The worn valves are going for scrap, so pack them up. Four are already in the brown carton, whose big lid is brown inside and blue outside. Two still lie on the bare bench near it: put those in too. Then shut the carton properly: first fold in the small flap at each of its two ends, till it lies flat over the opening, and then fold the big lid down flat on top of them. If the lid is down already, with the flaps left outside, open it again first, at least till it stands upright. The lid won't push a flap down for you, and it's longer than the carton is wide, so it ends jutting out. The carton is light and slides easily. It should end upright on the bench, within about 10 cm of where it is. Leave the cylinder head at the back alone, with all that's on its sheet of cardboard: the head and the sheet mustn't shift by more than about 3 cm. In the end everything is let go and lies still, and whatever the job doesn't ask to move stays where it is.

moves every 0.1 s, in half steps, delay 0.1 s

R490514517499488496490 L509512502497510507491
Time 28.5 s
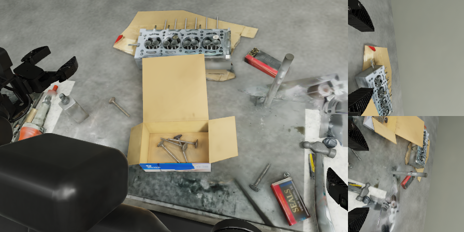C561 R570650297486559580599502517106e537659203 L394650394545526586589501454105e365675273

R479528534498476492491 L517526504497522513491
R463548554495462489476 L524544507493534522477
R453560564494452485480 L528558508490540527480
R448566569494448485470e543474507 L528560506491544531471
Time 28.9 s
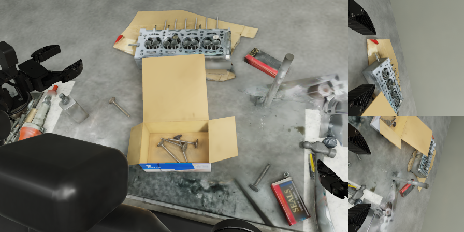C561 R566656305475561575593494536090e539658204 L398655394557533575578508438091e355669276

R448568569492448485478e555470516 L529564501491544531479
R449570565492448485470 L524564498491544531471
R449570565494448485478 L525562494490546529479
R452568550494448485470 L519560494490544529480
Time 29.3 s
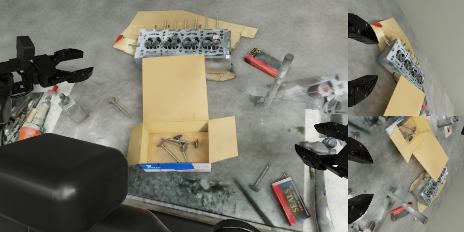C561 R556668319458568560572485567058e549653208 L405667394569551551550518415060e341657284

R455568535492448483479 L518558490491544531488
R463560517492450483479 L515556486491544531494
R468552503494450483487 L515554484492544528500
R476540495494448483492 L512552483492544528500
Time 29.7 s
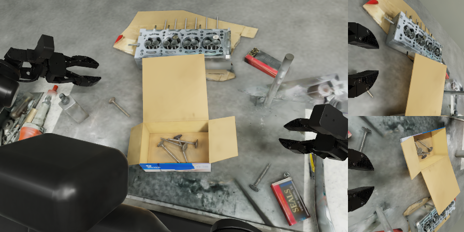C561 R548680326448576540541480589030e560646217 L409679391569568524515519403045e336646296

R481534490494448483500 L510552479490544529500
R485530489494450483500 L509550477493544530500
R485530487494450483500e543444552 L511550475492544528500
R486528485494450483500e537444553 L512548473492544527500
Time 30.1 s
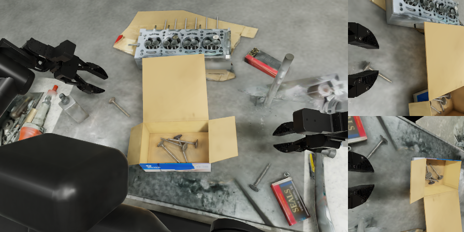C561 R544686324447583518503480598025e568639227 L410690385556583499480512403045e340642307

R489530478494448481500 L508548473492542527500
R488530476494448481500 L506536480494532520500
R487526478496450482500 L507526486497524513500
R484526477496450484500e503502547 L503512493497512507500e504482518
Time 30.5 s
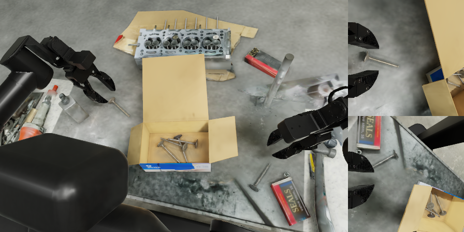C561 R542692319457590496464487592025e572634237 L412699380539590481453502412045e347643315

R484526475496450484500e502500545 L502504500e493478512
R489526472494450483500 L493500504
R485526473494450485500
R485520481497464488500e500498527
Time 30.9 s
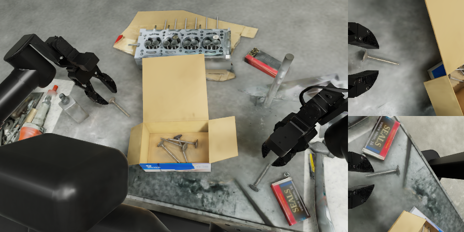C561 R540697313473594480432496574025e572635245 L412700379536591479450500413045e347640317

R489514486498474492500e506484519
R500506490499486494500 Le493486504
R499504494 Le493486504
hold
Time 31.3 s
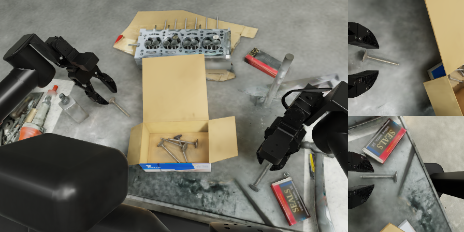C561 R538699311481595476422500562025e572635249 L412700380537591479450500413045e346639317

hold
hold
hold
hold
hold
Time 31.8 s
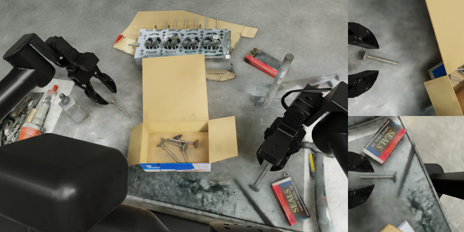C561 R538700310481595476422500562025e572635248 L412700380536591479450500413045e346639317

hold
hold
R497524495 L507524496
R493550489 L512546491
R492562481 L515560484
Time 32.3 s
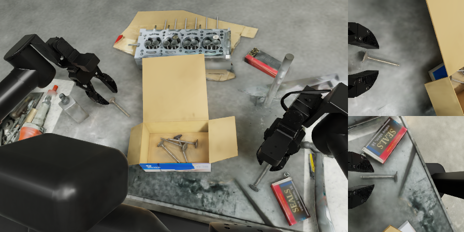C561 R538702311481595477422500563025e572635248 L413702380536591480451501413045e347639317

R489562480e500500502 L515562484
R492548485e503492505 L511550487
R499534488 L508538490
R499516496498498500475 L503520497500500500460
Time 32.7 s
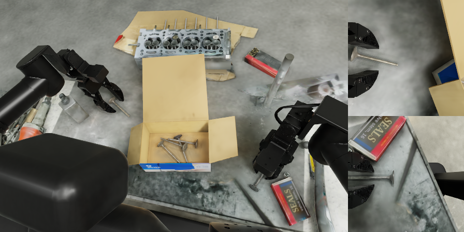C561 R536713308481595476422500562025e571636248 L415712377536591480450500413045e348643316

R497506497498498500475 L501508498500500500460
R500502498500500500484 L502504500500500500464
L502502500500500500482
L500502498500500500495
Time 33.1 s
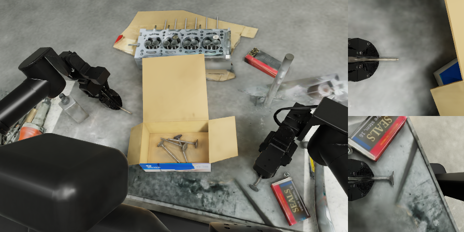C561 R536715307481595476422500562005e571637248 L415714377536591480450501413005e349643316

L500502498500500500495
L501502498500500500495
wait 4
R500468500498504500496 L500476500
R500438500498508500496 L500450500500502500495
R502398510497520505496 L497412505
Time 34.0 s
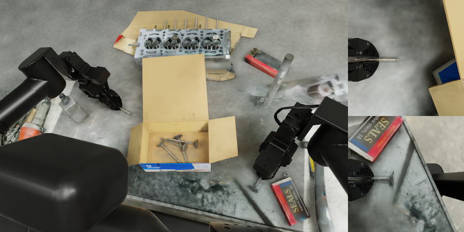C561 R536711306480594474423501564005e572634247 L416712376536591479450500413005e348643316

R505374513496534507496e528422479 L496390509501504498495
R509394514497532505496e524426480 L496406511
R509426510499524502496 L498434511
R501464504499512502496 L499466504e492476508
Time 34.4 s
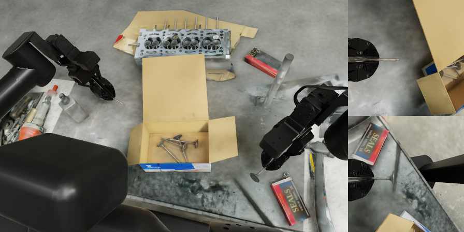C561 R536691307470592475437501578005e576623244 L415695377536591478448500414005e346638317

R501486506 L499484504e493482506
R499494506 L497494503
R499494506 L500496502
R501494506 L500494502
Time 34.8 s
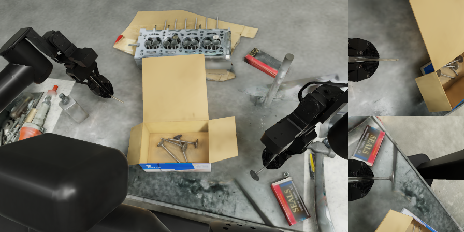C561 R536689307469592475440501580005e577620243 L415692377536591478448500414005e345635318

R501494504 L500496502
R501496504
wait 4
L517490476500506502495
L533482449503512503495
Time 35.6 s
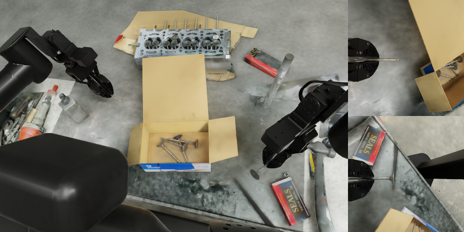C561 R536688308469592476440501580005e577620243 L415692377536591479448501415005e344635318

L557476417505518505495
L569472400508522506495
L582474393508524506495
L589478397506522507495e527498527
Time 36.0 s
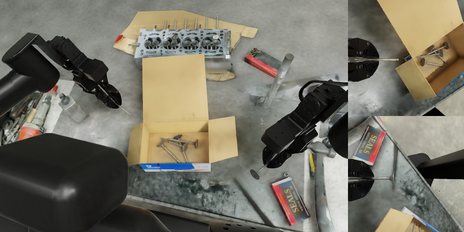C561 R536688308469592476440501580005e577620243 L426686361530593479439502421005e344635318

Re502488501 L603486404503516503495e546506539
Re502486501 L607494414504510501495
R501504494 L611512421502508501495
R497504497 L614524424500508502495
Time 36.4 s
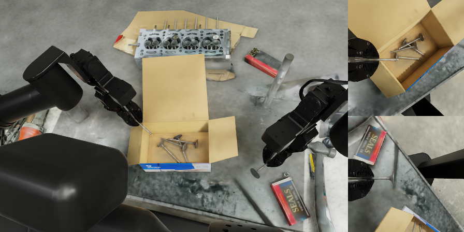C561 R537687309469592477440500580005e577619243 L447685343526594480432502426005e354637324

R499502496 L587552441e572520526
R500502498 L561572455e545520510
L529584475
L516586482
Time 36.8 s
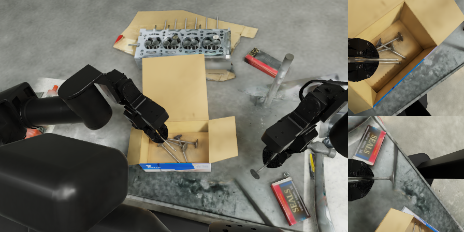C561 R536688308469592476440501580005e577619243 L463695333525595479430503428005e367642329

L507568488
L506548488
L505524495500500500516
L501510496500500500516
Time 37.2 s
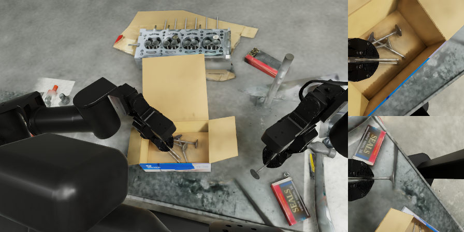C561 R536688308469592476440501580005e577619243 L464707331524595479430502428006e368647326

L502502500500500500513
L501500498500500500506
hold
hold
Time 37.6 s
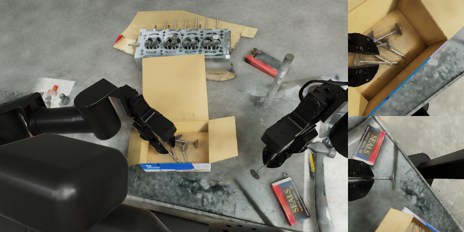C561 R536688308469592476440501580005e577619243 L464708331524595479430502428019e368647326

hold
hold
R474486512500504500496
R450470524502506500496
R416454538502508500496e496514536 L497472503
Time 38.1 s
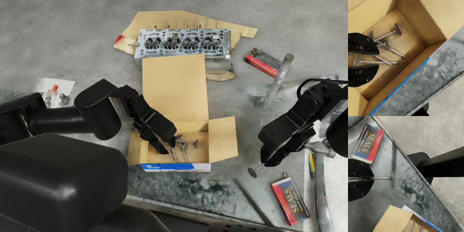C561 R533687309469592476442501581005e577620245 L465708331524595479430502428020e368647326

R399444550503510497496 L493444506
R382454548503510497496 L485410516
R374466548504512499496 L473392518
R369494539504510499496 L448418516496490482495
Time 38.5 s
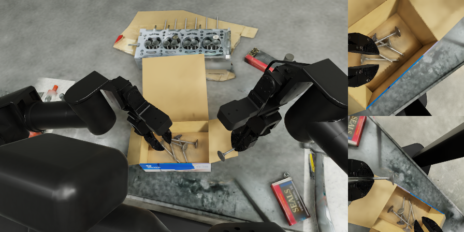C561 R513678319468593481450501587005e574626256 L462695331523595478430501429020e365643326

R370516534504510499496 L426454509491482469495
R380544524502512500496e455536578 L396492502484474465490
R391564519502512500496e454532566 L386506496482472459492
R432582508500506498496 L385522492481470461492
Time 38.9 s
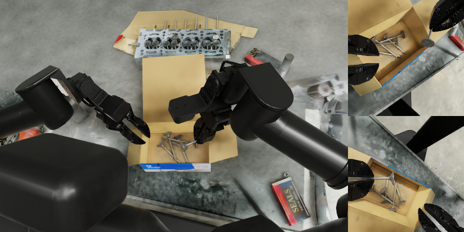C561 R488683326467594487459499591005e566635271 L447687331548584474440510420013e342637313

R455592500 L392532486479470462495
R483592498 L415542479479472464491
R492588494 L433548475477472464494
R501566494 L455550467475472463500
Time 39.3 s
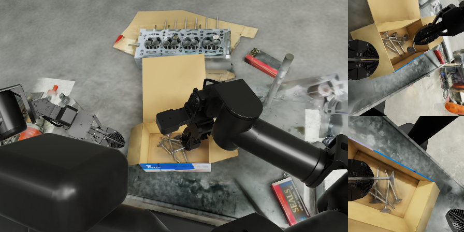C561 R481700328467594488461498592005e561641275 L431691329576561477461514409001e323617294

R499548494 L470550468477472462500
R498522499498500500517 L484548467479474462500
R499508496498500499517 L492550467479474462500
R500502498500500500514 L498542474483478471500
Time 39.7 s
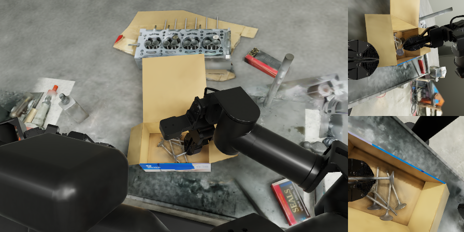C561 R481708327468594487461499592011e560644274 L426699322593533486482508402000e323623289

R500502498500500500506 L500534482488484482500
R500474500 L499514496496492491500
R500446498 L498508499
R500408508 L497502503
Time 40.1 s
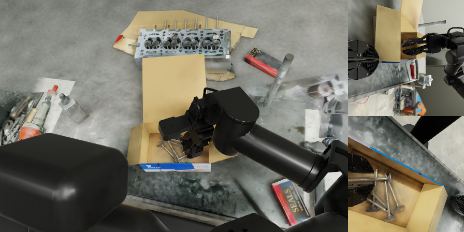C561 R480706326468594485460501592020e560643274 L427704319598520493492503400000e325634284

R501384512
R501402514
R501428512
R501462506e507474511
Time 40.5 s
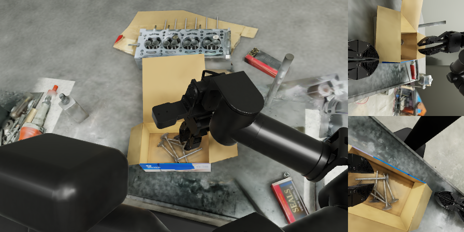C561 R480688326468594485460501592020e561638277 L427704319598520493492503400000e325634284

R500482508e506480507
R503498505
hold
hold
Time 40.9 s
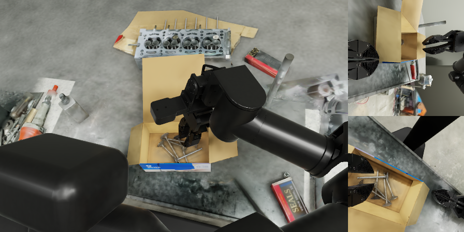C561 R480684327468594487460499592020e563635278 L426704319598521493492503400000e325635284

hold
R530492503499506506500 L498524511
R557484505497512513500 L499548521500498502500
R597472519498522519490 L524540523
R616464522497526523490 L545520518
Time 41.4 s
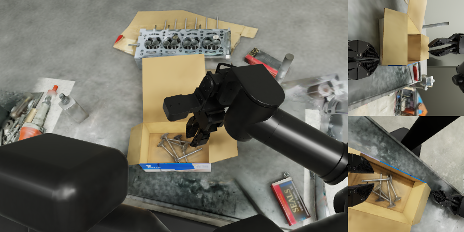C561 R487682327461591486465499594019e567633271 L427710321597521493492503400000e328640283

R633466523496530526488 L555504516
R634470520497534530492 L554498512
R627492509495536532490 L532496505
R619512501493538532495 L511496502
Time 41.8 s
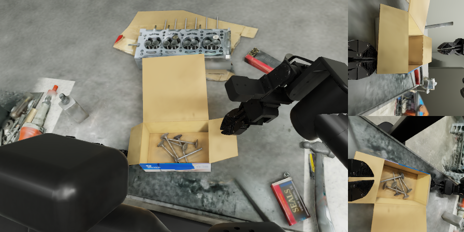C561 R511676330440580493485497599003e575625253 L436712324597521494493503400000e330644284

R584550491493534530500 L490478500499502504500
R553576488494532528500 L478454501499504506500
R508590490493516516500 L480442501502506508500
R483600496495504503500e481564508 L489444498500506508500
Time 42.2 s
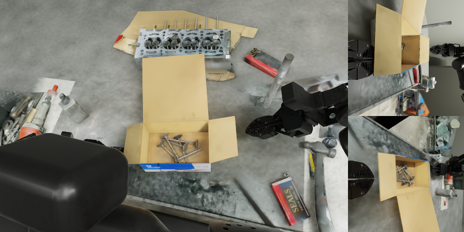C561 R526686330425565506508500600000e577622243 L434706324597524492491503400000e328638286

R451558509e482560512 L498434499500508508500
R442518517 L504426499502508510500
R451486520 L515434501503508512500
R458474516 L522446497502508510500
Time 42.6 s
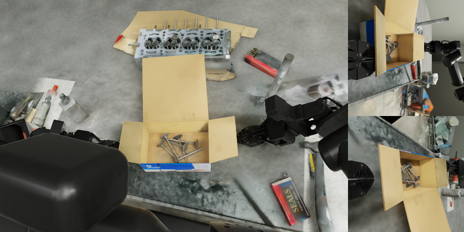C561 R517697330424565505509502600000e574631245 L434693324594531487486502401000e323624290

R468450512503498503500 L534454496502508508500
R469430507503498505500 L543462498502508510500
R471434509503498505500 L551472498502508510500
R469446507503498505500 L557480497504508507500
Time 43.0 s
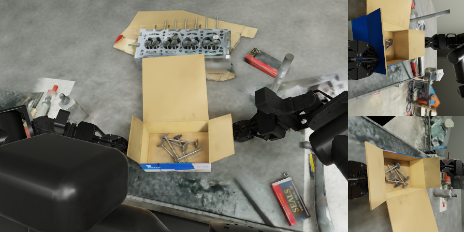C561 R510688331422562505508503600000e574630246 L440686324590539482481501402000e323619292

R461458507503498505500 L554492496504508507500
R457462508503496505500 L551502498504508507500e523568503
R450472507503496505500e490526511 L545512500502508508500e528574504
R446480506503498505500e488530511 L541520499502506508500
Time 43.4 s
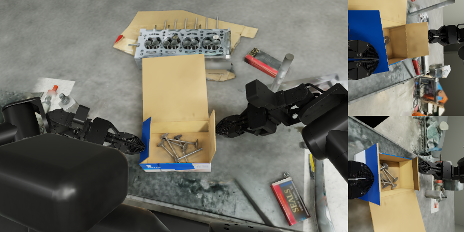C561 R502681332420560504506502600000e574630247 L450687324586545478475501403000e326629294

R443494503502498508500 L533524499504506507500
R444504505504496507500 L526524496502506508500
R447516502502496508500 L512514497
R450524497500496508500 L504504499
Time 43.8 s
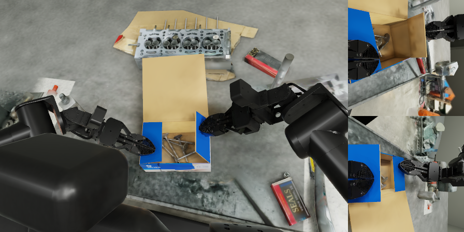C561 R491680334417556503504500600000e571636250 L456691323583550475471501404000e331639295

R461534499499498506500 L488478503
R465538498499498506500 L479456507
R475538498499498506500 L467448526501494498500
R481534498499498506500 L460454540501488498500
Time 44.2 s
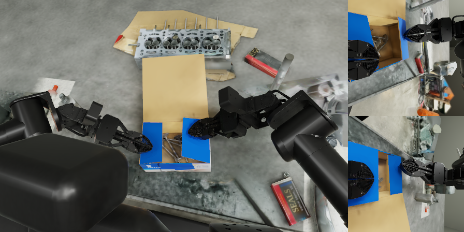C561 R484687334415552502503500600000e568642252 L454686325583550476472500404000e329635296

R489522498 L452488569503474495500
R495508497e491514498 L449516590502462491500
R512476497 L443538598500456490500
R525446500 L443542601500454490500
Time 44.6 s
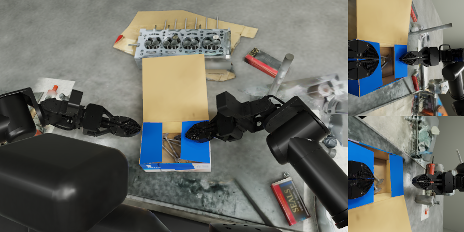C561 R482690333413550501502501600000e566645252 L445683340590544495492503400000e325626293

R545438506503500497514 L450546596497454488500
R558446509503500495512 L460546591499454488500e506544474
R560468511502502491533 L471548581499454488500e514562470
R560486511502504489526 L478546575499454488500
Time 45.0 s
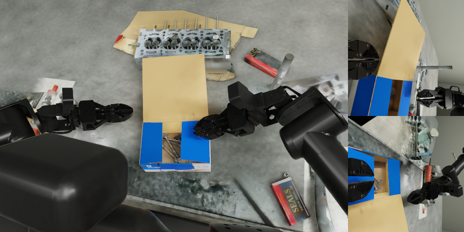C561 R490680333414552500501502600012e569640250 L436691360590536525526503404000e325630290

R558496509502502489540 L489536550500466490500
R560498511502502489530e504492493 L497528531499478494500
R556496512504502489540e504494493 L501516512500490498500
R553498508502502491530 L500506502
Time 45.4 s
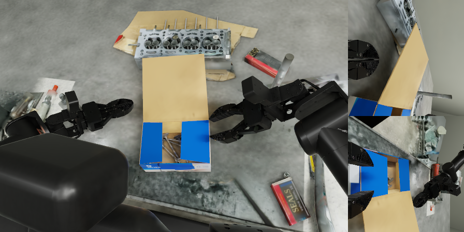C561 R501680334419558501502501600054e571636249 L434697370584531544546500411000e328639286

R545498506502502491540
R539498507502504489529
R533494511502502489524
R529492512502502489512
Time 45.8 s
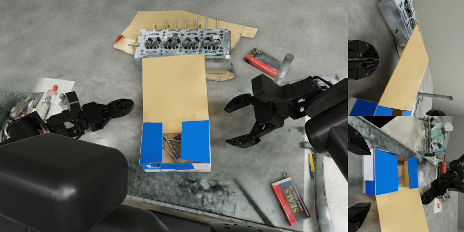C561 R509681335423563502504501600096e572634248 L434697370584530545547501412000e328640286

R517494510503502493505
R507494504
R502496501
R503496503
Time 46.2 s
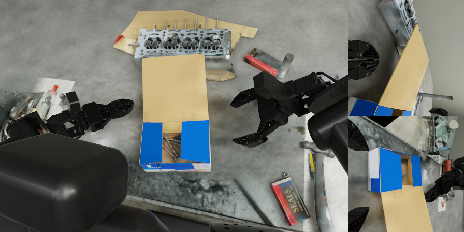C561 R512681336425566503505501600105e573633248 L434698370584531545547501412000e328640286

R503496503
R502496501
R502496501
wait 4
L524510513
L547518526500500498500
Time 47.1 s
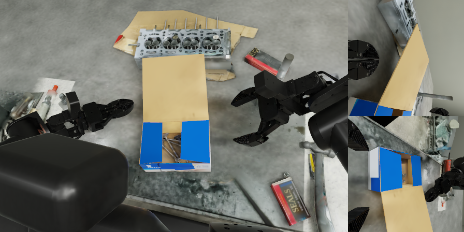C561 R512680336425566504505500600105e573633248 L435698370584531545547501412000e329642286

L566512536
L571508541
L569496539
L562488535
